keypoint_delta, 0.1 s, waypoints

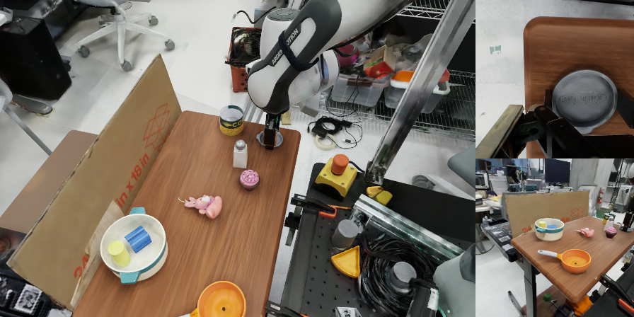R 90 672 636, 0 100 0, -21 0 -98, 66. Camera 683, 0 77 64, 100 0 0

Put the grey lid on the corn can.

R501485499491500461508500539
